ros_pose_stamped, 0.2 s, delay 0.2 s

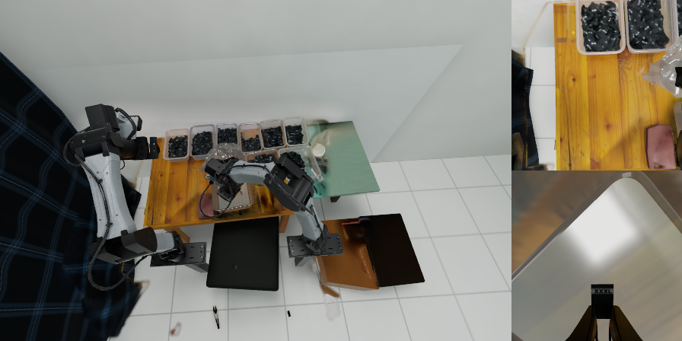R 232 62 497, 9 14 -99, 80 -60 -1, 11. L 275 316 799, 51 3 -86, 2 -100 -3, 98. Camera -178 -47 1428, 49 -1 -87, -6 -100 -2
right_pose: {position: {x: 0.2323, y: 0.0623, z: 0.4975}, orientation: {x: -0.891, y: -0.447, z: -0.071, w: 0.041}}
right_gripper: {position: 0.0110}
left_pose: {position: {x: 0.2754, y: 0.3162, z: 0.7989}, orientation: {x: -0.964, y: -0.005, z: -0.264, w: 0.015}}
left_gripper: {position: 0.0982}

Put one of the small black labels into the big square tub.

right_pose: {position: {x: 0.2435, y: 0.0644, z: 0.4989}, orientation: {x: -0.892, y: -0.439, z: -0.096, w: 0.044}}
right_gripper: {position: 0.0339}
left_pose: {position: {x: 0.2754, y: 0.3161, z: 0.7990}, orientation: {x: -0.964, y: -0.005, z: -0.264, w: 0.015}}
